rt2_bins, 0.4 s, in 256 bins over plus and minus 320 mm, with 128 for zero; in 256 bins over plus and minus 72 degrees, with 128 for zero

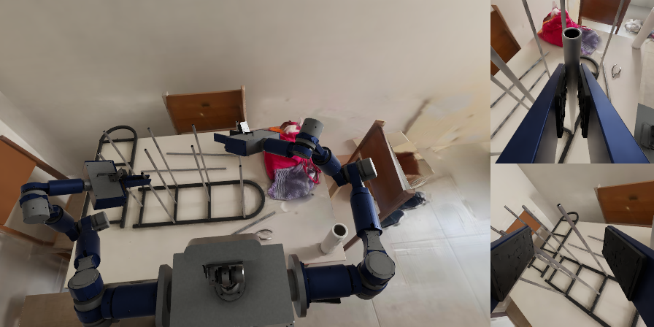R 464 -6 492, 60 67 -44, 49 -74 -46, 60. L 368 272 412, 34 -75 -57, -91 -41 0, 9. Camera -122 -44 1228, 54 -2 -84, -8 -100 -3

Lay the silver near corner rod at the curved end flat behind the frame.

0 95 114 101 93 114 147 77 128 128 128 128 128 128 255
